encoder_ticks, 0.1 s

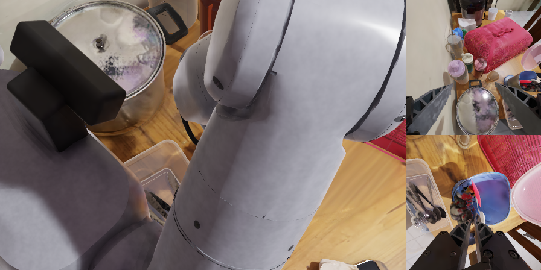R joints 62 -94 -54 -133 150 26 -18, 276 -72 194, 25 -14 -96, 85 -44 29, 4. L joints 62 49 -73 -124 -130 47 -8, 353 293 419, 54 -17 -82, -27 -96 2, 83. Camera -38 -258 971, 33 32 -89, 70 -72 0
2752,984,1438,530,3752,2345,1843,4,2757,2609,1218,635,566,2578,1958,83

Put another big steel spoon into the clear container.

2826,1047,1456,541,3734,2452,1915,0,2757,2609,1218,635,566,2578,1958,83
